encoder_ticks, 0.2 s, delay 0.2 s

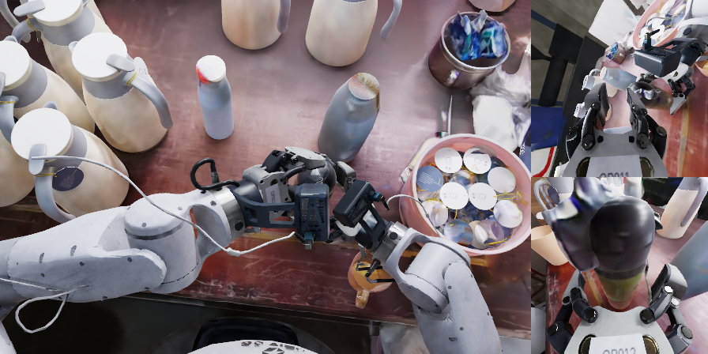R joints -97 -55 77 -121 -51 -29 27, 400 -44 133, 53 84 -13, 85 -53 0, 119. L joints 49 -49 -38 -136 72 -13 -45, 383 -36 276, 60 -75 -29, -63 -22 -74, 32. Camera 142 26 874, 34 1 -94, 12 -99 3
950,1418,2920,670,1470,1718,2350,119,2608,1489,1618,501,2872,1897,1533,32

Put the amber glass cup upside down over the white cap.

889,1458,2978,635,1494,1701,2328,126,2694,1589,1586,481,2881,1929,1676,48
